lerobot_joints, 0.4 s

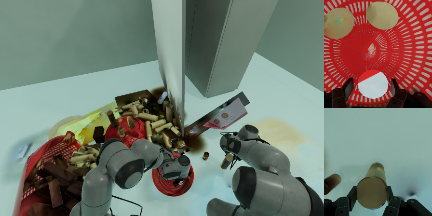R joints -33 -8 11 -149 3 142 14, 397 -468 162, 1 1 -100, -64 -77 -1, 54. L joints -27 27 -25 -134 28 157 -124, 286 -109 10, 1 0 -100, 74 -68 0, 68. Camera -78 8 1180, 69 1 -73, 0 -100 -1
{"right_j1.pos": -33.3, "right_j2.pos": -7.7, "right_j3.pos": 10.8, "right_j4.pos": -149.5, "right_j5.pos": 3.4, "right_j6.pos": 141.7, "right_j7.pos": 13.6, "right_grip.pos": 61, "left_j1.pos": -27.1, "left_j2.pos": 27.0, "left_j3.pos": -24.6, "left_j4.pos": -134.4, "left_j5.pos": 28.3, "left_j6.pos": 156.7, "left_j7.pos": -123.9, "left_grip.pos": 77}

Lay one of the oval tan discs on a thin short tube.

{"right_j1.pos": -33.7, "right_j2.pos": -7.7, "right_j3.pos": 10.9, "right_j4.pos": -149.5, "right_j5.pos": 3.3, "right_j6.pos": 141.7, "right_j7.pos": 13.6, "right_grip.pos": 16, "left_j1.pos": -27.1, "left_j2.pos": 27.0, "left_j3.pos": -24.6, "left_j4.pos": -134.3, "left_j5.pos": 28.4, "left_j6.pos": 156.8, "left_j7.pos": -124.0, "left_grip.pos": 77}
